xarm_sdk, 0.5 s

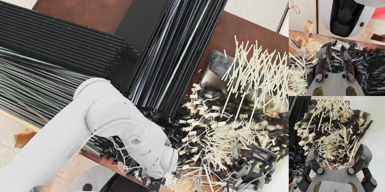R 461 -241 248, 81 13 -57, 18 -98 3, 120. L 188 -18 95, -37 -12 -92, -31 95 0, 23. Camera 224 31 1216, 20 14 -97, 56 -83 0
right.set_servo_cartesian([460.8, -240.8, 247.7, 176.8, -54.9, 12.7])
right.set_gripper_position(850)
left.set_servo_cartesian([187.7, -17.6, 95.4, -179.9, -22.8, -161.9])
left.set_gripper_position(162)

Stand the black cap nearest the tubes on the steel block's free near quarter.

left.set_servo_cartesian([186.8, 29.0, 98.8, -179.9, -15.5, -142.0])
left.set_gripper_position(159)
